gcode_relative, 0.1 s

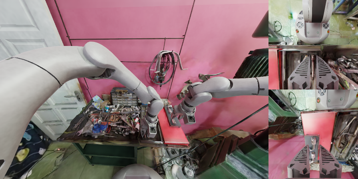R 460 -309 138, 33 -8 -94, 10 99 -5, 45. L 371 -56 47, 1 11 -99, 1 99 11, 24. Base. Camera 46 24 649, 86 1 -50, 1 -100 0

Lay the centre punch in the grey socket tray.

T1 G91 G1 X0.0 Y0.0 Z0.0 A0.0 B0.0 C0.0 S46.1
T2 G91 G1 X0.0 Y-0.1 Z6.0 A0.0 B0.0 C0.0 S24.4
